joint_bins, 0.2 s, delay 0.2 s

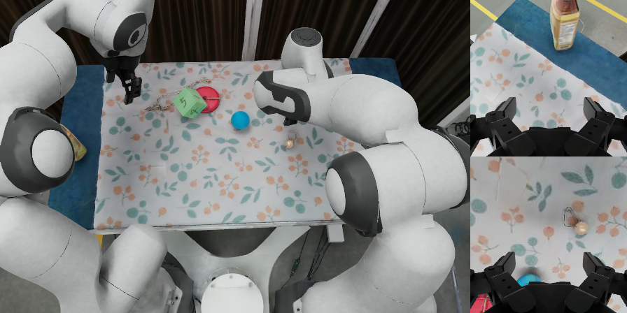R joints 10 17 6 -122 0 138 41, 548 -88 123, -2 3 -100, -94 -33 1, 85. L joints 63 28 -64 -109 42 95 163, 513 385 214, -33 31 -89, 71 71 -2, 85. Camera -30 22 1121, 38 2 -92, 9 -100 2

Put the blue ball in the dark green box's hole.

134 132 129 134 126 125 141 254 139 131 116 125 128 133 127 255
